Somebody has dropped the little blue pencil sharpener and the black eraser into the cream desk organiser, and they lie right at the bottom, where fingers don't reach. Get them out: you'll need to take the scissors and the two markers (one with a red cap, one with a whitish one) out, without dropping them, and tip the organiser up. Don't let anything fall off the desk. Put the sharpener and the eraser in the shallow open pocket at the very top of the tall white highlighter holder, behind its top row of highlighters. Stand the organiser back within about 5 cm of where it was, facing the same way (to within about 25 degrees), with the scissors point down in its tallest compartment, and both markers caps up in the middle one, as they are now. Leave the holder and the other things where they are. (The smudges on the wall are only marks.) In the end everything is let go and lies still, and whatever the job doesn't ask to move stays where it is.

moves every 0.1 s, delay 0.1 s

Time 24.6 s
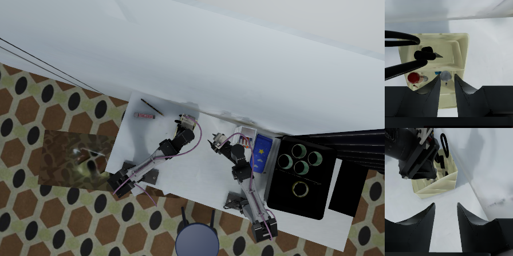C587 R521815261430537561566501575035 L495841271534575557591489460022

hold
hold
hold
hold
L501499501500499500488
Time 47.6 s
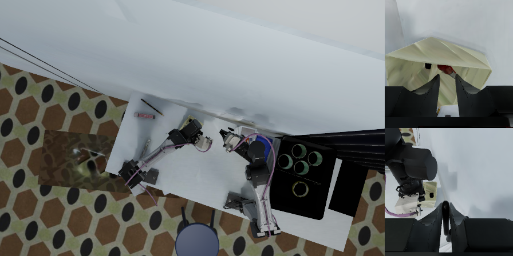C587 R530776266425529559555478580011 L499844266542591504468519407025

L499510502
L498508501
L499507502
L500507502
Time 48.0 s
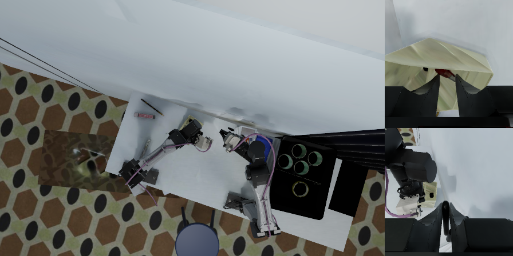C587 R530776266425529559555478580011 L499846266542591504468519407025

L499509502
L498509501
L499506501
L498503501
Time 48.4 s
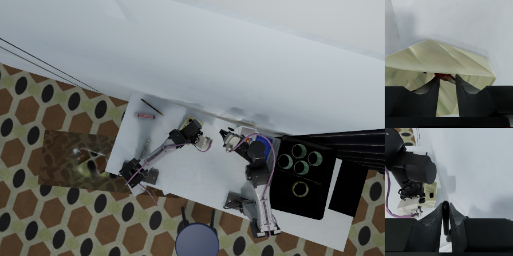C587 R530776266425529559555478580011 L499848266542591505468520407025

L498503501
L498503501
L498503501
L498503501
L499503500
L499503500
L499503500
L499503500
L499502500
L499502499
L499502499
L499502499
L499502500
L499502500
L499502499
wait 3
L499501500499499500492
L499501500499499500492
L499501499499500500495
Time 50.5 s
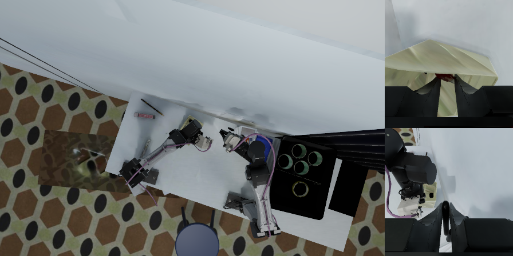C587 R530776266425529559555478580011 L499849266542591505468520407019

hold
hold
L500500500
hold
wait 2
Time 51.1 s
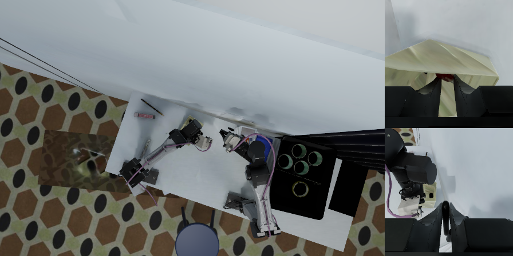C587 R530776266425529559555478580011 L499849266542590505468519407019

L500500500501500500482
L500500500501500500482
L499500501501501501484
L499500502502501501485
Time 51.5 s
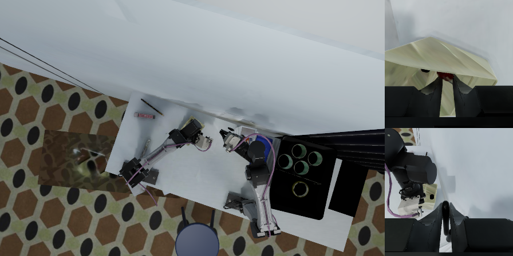C587 R530776266425529559555478580011 L500849266543590503469518407016

L499500502502501501485
L499500502502501501485
L499500502
L498500502
L498500502
L499500502
L499500502
L499500502
L498500502
L499500502
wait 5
L500492502503500499490
L501485503504500497490
L500473503507500494490
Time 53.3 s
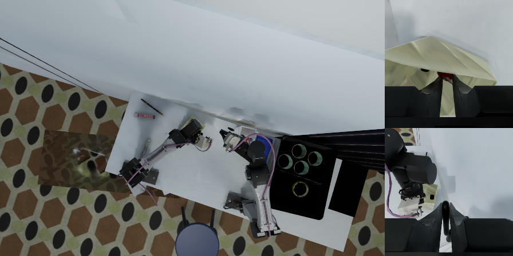C587 R530776266425529559555478580011 L500849266543590503469519407015

L500462503509500492490
L502450504511499489487
L505439504512499485488
L504430502513499483488
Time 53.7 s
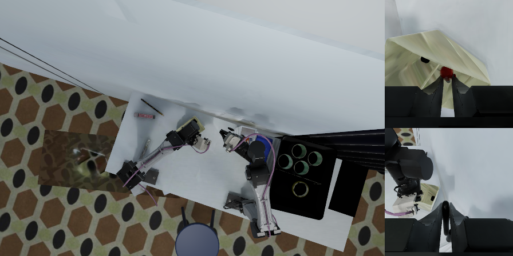C587 R530776266425529559555478580011 L498844266545589508468524408013

L501427499512499482490
L499427497512498482490
L498427496512499481490
L500443497509499485490
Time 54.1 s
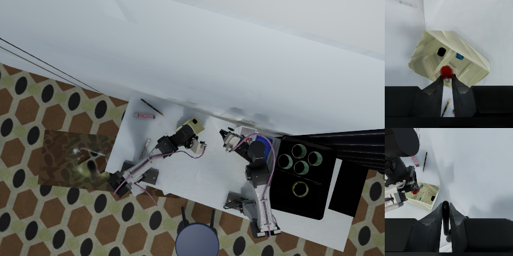C587 R530776266425529559555478580011 L496826265557580518473540412013

L502459498506499488490
L504471499504499492490
L504474500503499492490
L504474500503499492490
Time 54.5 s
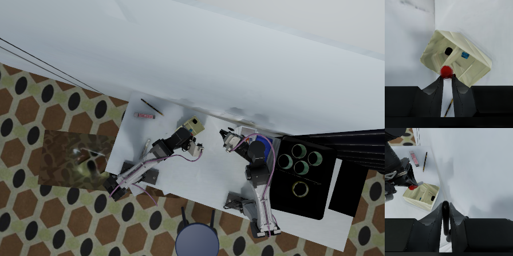C587 R530776266425529559555478580011 L496822265560577521474543414013

L504474500503499492490
L504476500503499493490
L504481500502499494490
L505486501501499495490
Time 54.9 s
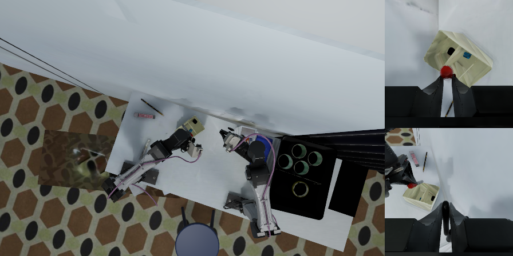C587 R530776266425529559555478580011 L496818264563575523476546415013

L504490501500499497490
L504493501
L503496500
hold
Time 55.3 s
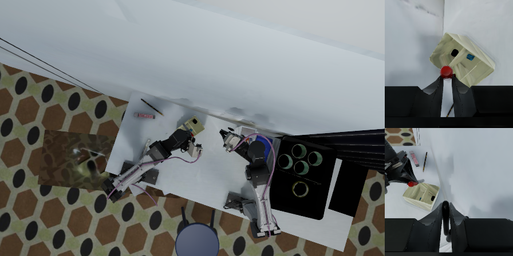C587 R530776266425529559555478580011 L496816265564573524478547415013

L501502499
L501502499
L501502499
L501502500
L500502500
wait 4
L492503498496494503490
L484504496492487505490
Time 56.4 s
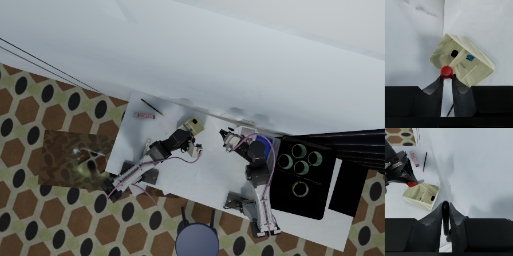C587 R530776266425529559555478580011 L496816265564573523479546414013

L477503495490481507490
L474501497490477507490
L473500498490475507490
L472500499490474508490
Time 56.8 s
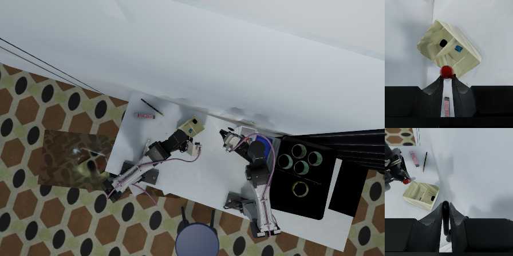C587 R530776266425529559555478580011 L489817261554581523491533406013

L472501499490474508490
L472502500491474508490
L471505500491473508490
L471506500491473509490
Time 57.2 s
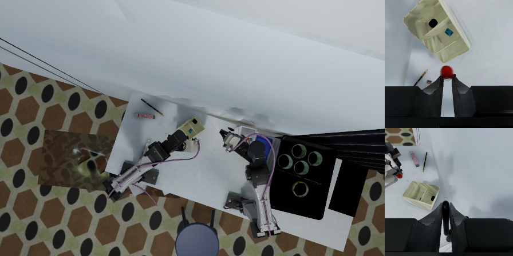C587 R530776266425529559555478580011 L482818258542588523510520403013

L469509501490473509490
L469510501490473509490
L469513500491473509490
L470515499491473509490
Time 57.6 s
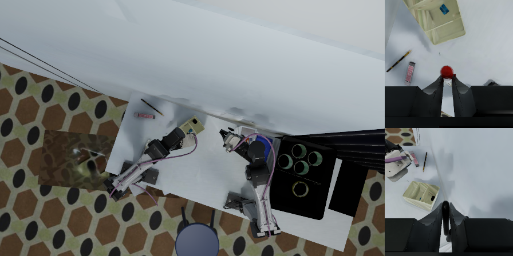C587 R530776266425529559555478580011 L473821256528594519532509406013

L469520497490474510490
L466526495489474511490
L464532492488474512490
L463536490487474513490
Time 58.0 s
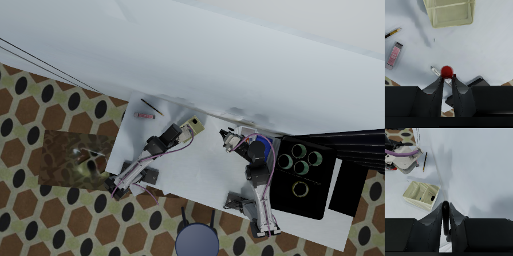C587 R530776266425529559555478580011 L468825255520597515551503414013

L463536489486475513490
L462535488486475513490
L462534487486476513490
L463534486486476513490
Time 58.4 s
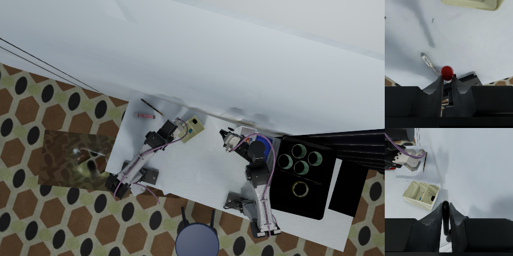C587 R530776266425529559555478580011 L459834253509599506570498429013

L464534485486476513490
L465534485486476513490
L469533487487479511490
L472533489489482510490
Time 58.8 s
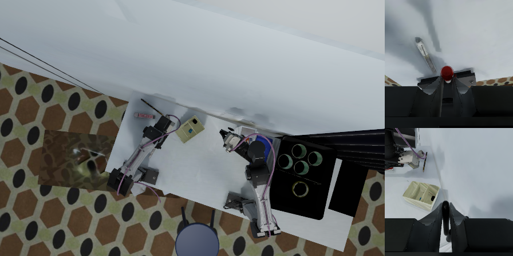C587 R530776266425529559555478580011 L449845250498600490587497451013

L479534490492487508490
L483535491494492507490
L487536491496495506490
L488536491496497505490
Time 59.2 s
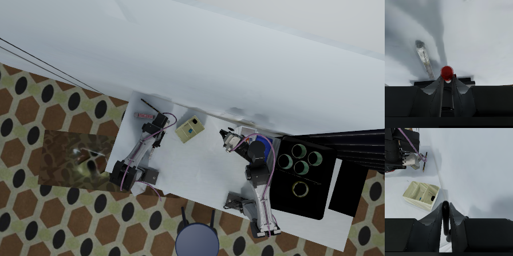C587 R530776266425529559555478580011 L447854250497599486591497459013

L488535490496498505490
L488535490496498505490
L487525489496498505490
L486515488495498505490
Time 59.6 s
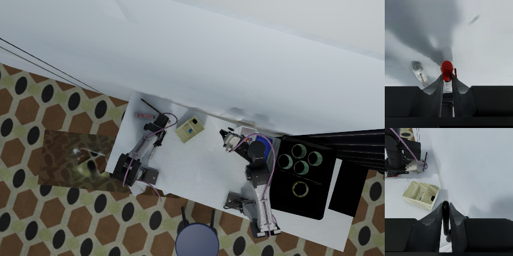C587 R530776266425529559555478580011 L447864251497599486592497460013

L487507490496499505490
L488506491497499505490
L489506491498499504490
L489506491498499504490
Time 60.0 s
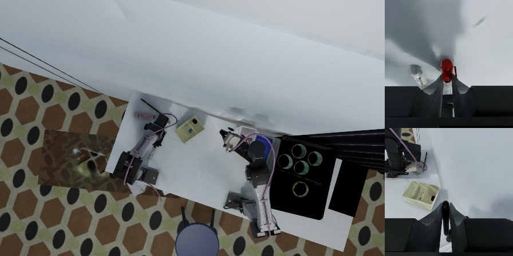C587 R530776266425529559555478580011 L447865250496599485592497461013

L490505493498499504516
L490505493498499504516
L491504494498499504514
L496501499
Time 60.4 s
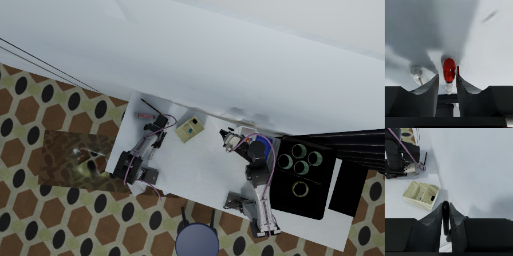C587 R530776266425529559555478580011 L445867248494598483592499461028

hold
hold
hold
L501477500501501499500
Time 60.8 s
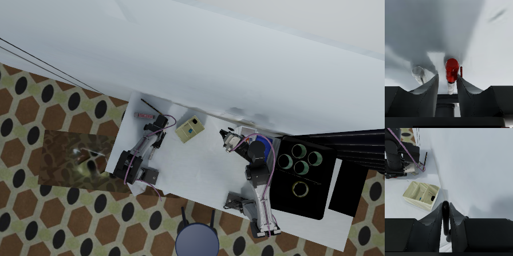C587 R530776266425529559555478580011 L444867248493598483592500462028

L502456500
L511450507510503493500
L521455517519505487500
L523464510520507484500
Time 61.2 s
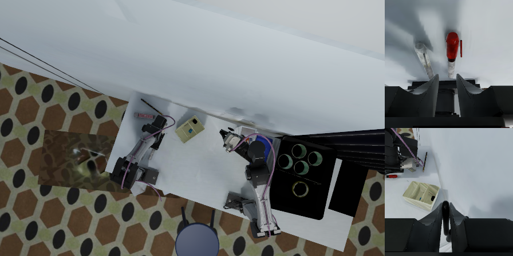C587 R530776266425529559555478580011 L444855247495599487592500461028

L525469505519509483500
L526473502519511482500
L526477498518511482500
L525481495517512483500
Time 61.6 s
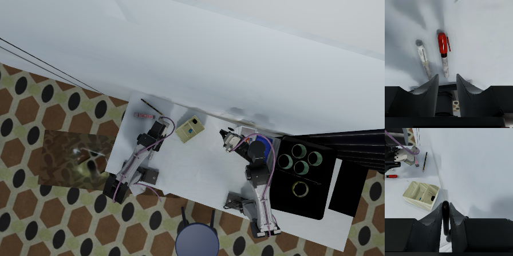C587 R530776266425529559555478580011 L450846249510599510588496454028

L526482494516513483500
L527483494516513483500
L527484494517513483500
L527486494517513483500
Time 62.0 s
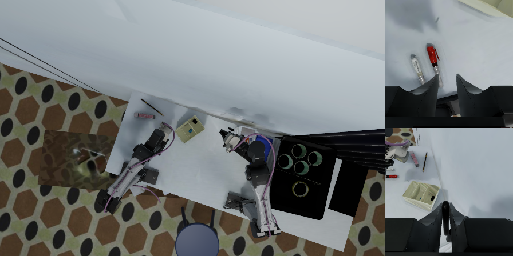C587 R530776266425529559555478580011 L457841249528591529582493443028

L528488494516512484500
L529492494516512484509
L529494494516512485509
L529497495516511485512
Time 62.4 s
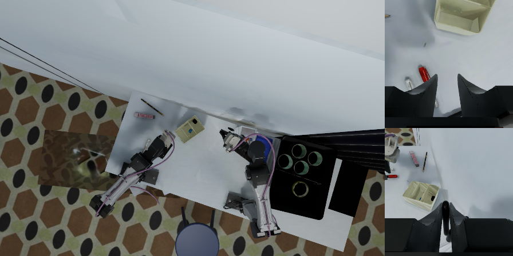C587 R530776266425529559555478580011 L467839250549577542573492432037

L530499497516510486507
L526502497515509488510
L521503497513507490507
L517502498512506492500
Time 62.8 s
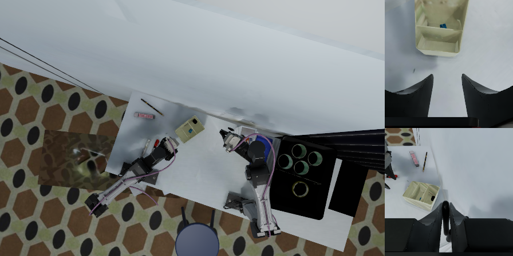C587 R530776266425529559555478580011 L477839250564559549564493424050

L511500498508504495500
L509499498507504496507
L510497499507504496507
L511498498508505496500
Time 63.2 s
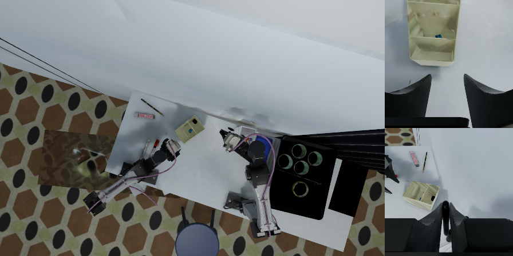C587 R530776266425529559555478580011 L481839250569550552562495422056

L510499498508505496500
L509500498507505497500
L509500498507505497500
L508499497506505498500
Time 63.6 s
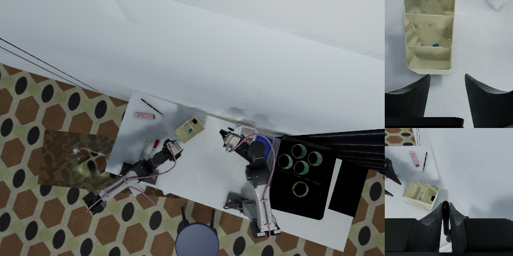C587 R530776266425529559555478580011 L483839251573543553560496420056

L505501496504504500500
L503500497503503500500
L503498497503503500500
L502498497503503500500
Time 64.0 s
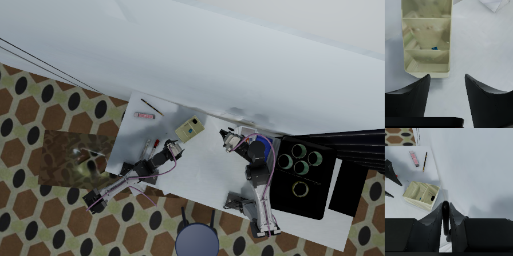C587 R530776266425529559555478580011 L484840251574541553559497419056

L502497497503503500500
L502498498502502500500
L502498499
hold
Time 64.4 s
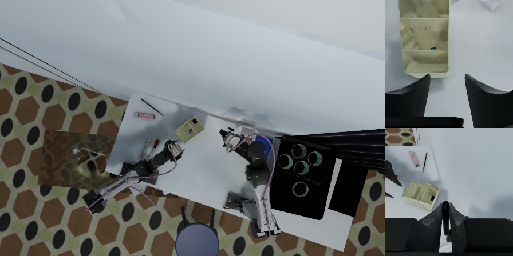C587 R530776266425529559555478580011 L485840250575541552557499418056

hold
hold
L507508505500500500491
L512515509500501500491
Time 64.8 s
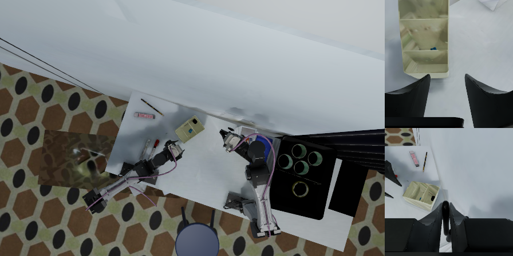C587 R530776266425529559555478580011 L486839250576539552557500418055

L512524510499501502494
L506523505497501503500
L505517504498501502492
L506511505499501501492
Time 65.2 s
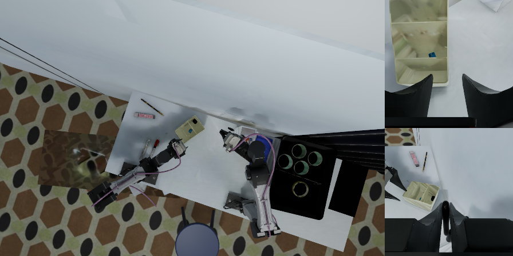C587 R530776266425529559555478580011 L490844253576539552557500418046

L506513505
L503511503
L503508503498501500493
L504506503498501500493
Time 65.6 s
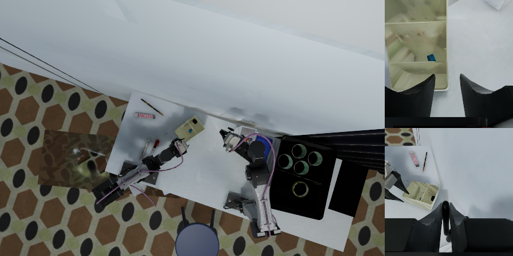C587 R530776266425529559555478580011 L492847255576540552556501417037

L504508503498501500495
L505507504
L504506503
L502505502
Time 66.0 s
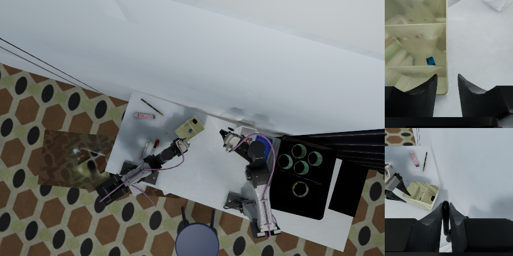C587 R530776266425529559555478580011 L494849256576539552556501417033

L500504501
L500504500
L500504500
L499504500
